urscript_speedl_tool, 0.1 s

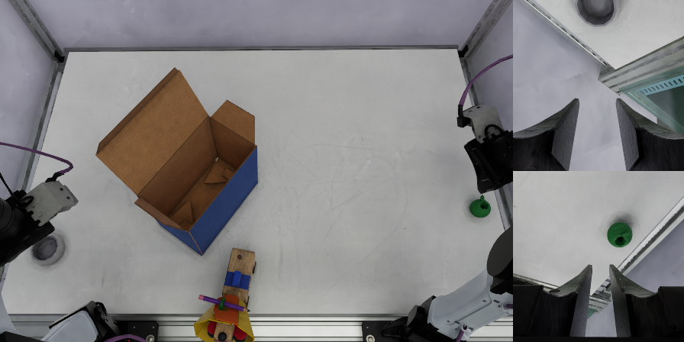R 458 740 314, -8 99 13, 88 1 47, 19. L -465 703 177, -20 98 8, 66 20 -72, 40. Camera 869, -1 91 42, 100 1 0

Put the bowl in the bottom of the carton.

speedl(in_tool([-0.042, 0.039, 0.051, -0.06, -0.04, 0.01]), a=5) # right
rq_move(197) # right
speedl(in_tool([0.034, -0.049, 0.107, -0.03, 0.05, -0.26]), a=5) # left
rq_move(139) # left
